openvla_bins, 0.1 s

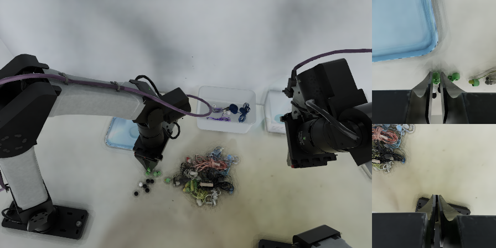R 217 72 562, -4 14 99, 99 -9 6, 4. L -98 114 758, 0 54 84, 93 30 -19, 10. Camera 715, 0 -53 -85

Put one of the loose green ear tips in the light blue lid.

128 128 128 128 128 128 0 128 124 122 128 128 128 0
